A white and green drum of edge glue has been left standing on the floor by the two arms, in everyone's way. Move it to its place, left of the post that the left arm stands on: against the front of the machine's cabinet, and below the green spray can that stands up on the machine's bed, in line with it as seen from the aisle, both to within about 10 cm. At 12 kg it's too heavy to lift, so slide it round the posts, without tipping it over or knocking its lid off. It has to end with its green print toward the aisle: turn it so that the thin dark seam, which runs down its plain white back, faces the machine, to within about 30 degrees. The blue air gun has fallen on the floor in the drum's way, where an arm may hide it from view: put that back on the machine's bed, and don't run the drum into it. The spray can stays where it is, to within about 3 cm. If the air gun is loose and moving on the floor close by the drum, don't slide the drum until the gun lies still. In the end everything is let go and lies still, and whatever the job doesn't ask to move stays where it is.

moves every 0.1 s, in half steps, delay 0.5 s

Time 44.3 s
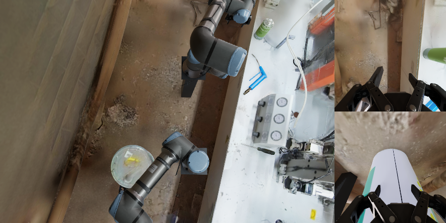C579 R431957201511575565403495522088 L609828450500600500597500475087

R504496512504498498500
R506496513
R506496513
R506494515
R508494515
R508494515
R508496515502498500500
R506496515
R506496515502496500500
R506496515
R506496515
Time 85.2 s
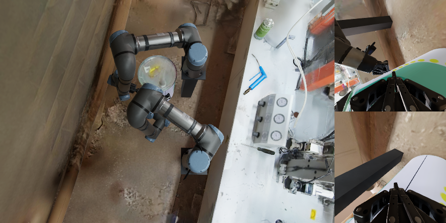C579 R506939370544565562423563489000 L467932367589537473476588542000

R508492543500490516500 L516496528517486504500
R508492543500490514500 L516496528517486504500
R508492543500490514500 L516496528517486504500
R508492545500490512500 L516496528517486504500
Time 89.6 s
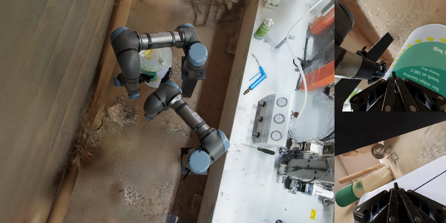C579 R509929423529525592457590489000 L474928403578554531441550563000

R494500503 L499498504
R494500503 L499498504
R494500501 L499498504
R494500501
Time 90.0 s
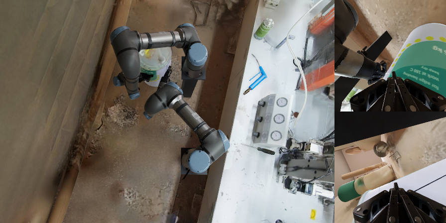C579 R509929425529522593461592491000 L474928405578554532440550562000

R494500501
R494500501
R494500501
R494500501
R494500501
R494500501
R499500494496502502500 L497498494
R504502485495504507500 L496498486500502500500
R514502470487510512500 L492500469500504500500
R525502458484514516500 L488500453500508500500
R524506451480514521500 L481504450500514502500
R519508447481514523500 L476508453501518504500
R506514451483510524500 L466514468503524508500
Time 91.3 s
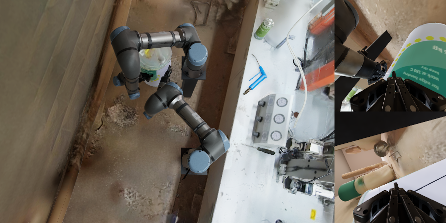C579 R508929425528522593461592490000 L474928405578554532440549563000

R492518455485508524500 L456518484504528512500
R478524454487506528500 L441526500506538515500
R466530452488504530500 L431530509506544517500
R453536448488506534500 L418538521509554521500
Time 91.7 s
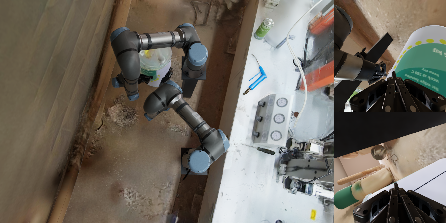C579 R511929420531530590454588486000 L472928400579554529442549565000

R442540445487508538500 L409542530511560523500
R432544444487512540500 L404546539513566525500
R424546443487518542500 L403548547513568525500
R418548446489522542500 L404550555515570524500
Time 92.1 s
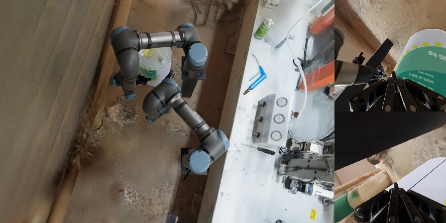C579 R511931415531538587445582483000 L468930398579557522447546572000

R413548449491528539500 L407550562517570522500
R408548455493532539500 L412550570517570520500
R402548460493536539500 L417550575518570518500
R399548467495538539500 L424550580518570516500
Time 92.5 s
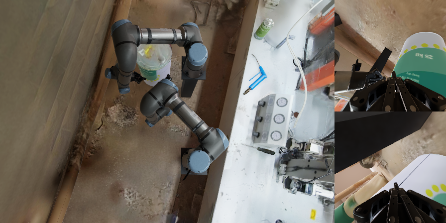C579 R503937408526548583431570481000 L456935401576564503465537586000

R396546473495540537500 L430548586518570514500
R393546484497542537500 L437548591520568512500
R392546490499544536500 L444548594519568510500
R391546498501548536500 L452548597519566508500
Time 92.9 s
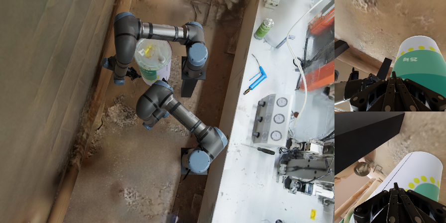C579 R494942403527555579420558486000 L447941408570571488485530594000

R390546504501550536500 L458548598517566506500
R389546512502552534500 L466548599517564504500
R388544521502554534500 L473548600516562502500
R389544528504554534500 L481548601514560498500
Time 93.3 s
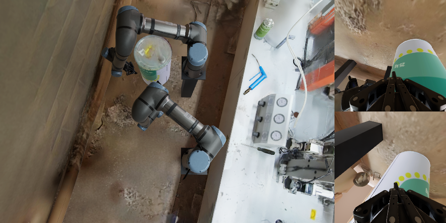C579 R482948399530562573410544499000 L438947418560576475512522597000

R393548534504556532500 L487550603514558496500
R399550543506558531500 L495548601509556493500
R401550549508560531500 L501548601507554491500
R408548556508560529500 L508546596504550487500
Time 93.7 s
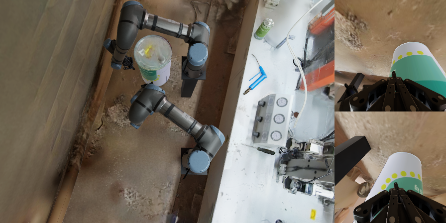C579 R469954400535566566407530519000 L433952429550580466537516591000

R415546561508558527500 L514544591502546486500
R429542560507554525500 L518540580500540484500
R439538558509550521500 L519536570498534486500
R452532551506542517500 L520530558498528486500
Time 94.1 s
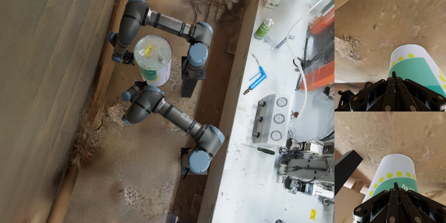C579 R456960404540571559410517541000 L431958441542581459559510580000

R461528545506534515500 L518526548496522488500
R474520534506526511500 L515520534497516492500
R483516524503518508500 L511514525497512494500
R490510515502512504500 L506510517499508496500
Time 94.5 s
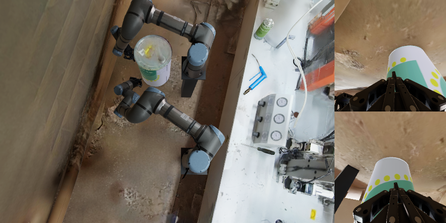C579 R445965411544574551421505562000 L432963452538579452574506567000

R495508509500506502500 L503506510
R498506502 L503504506
R500504500
hold
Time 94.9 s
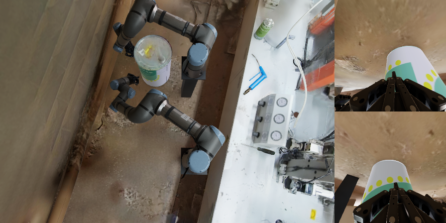C579 R440968417547576546432498573000 L434967458537577448580503560000

hold
hold
hold
R513504506 L511502494498498500500
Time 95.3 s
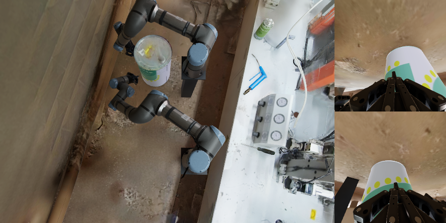C579 R439969418547576545435496576000 L435968459536576446582502558000

R522506515500502500500 L523504489
R531508524 L534506482496496499500
R538508529 L543508476496494499500
R532506526 L536504479
R525502521 L526500485
R516498514 L517496490
R511496509 L509494493
R507494507 L507492495
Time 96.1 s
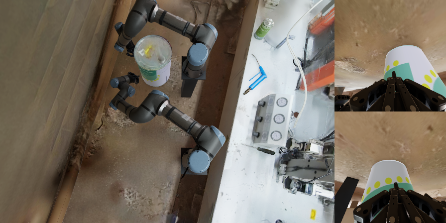C579 R441970420548576544435497576000 L438968458537576446581502558000

R507494505 L505492495
R505490505 L503490496
R503488506 L503490496
R505488507502502500500 L504492498
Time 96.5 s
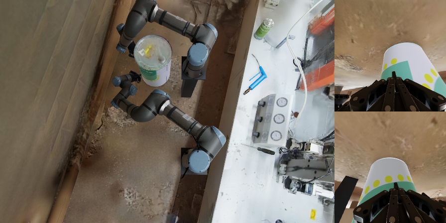C579 R445971422548576544435497576000 L442969456538575446581502559000

R507490507 L506492497
R509490509 L508494499
R511490509 L510494499
R513490508502504498500 L512494498
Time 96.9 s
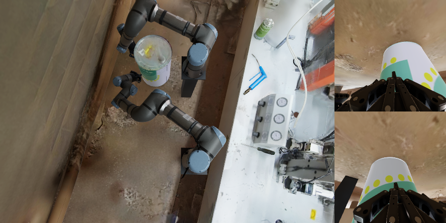C579 R445971422548576544435497576000 L443969456538575446580502559000

R515490508 L514496500
R513490508 L512496500
R511490509 L510496499
R509490507 L508498499
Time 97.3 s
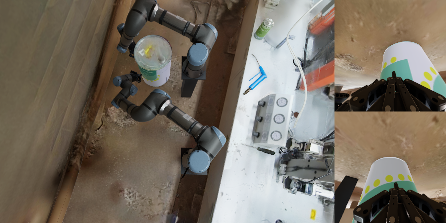C579 R446971422548576544435497576000 L443968456538575446580502559000

R507492507 L506498499
R505492507 L506498499
R505492507 L504498499
R505492507 L504498499
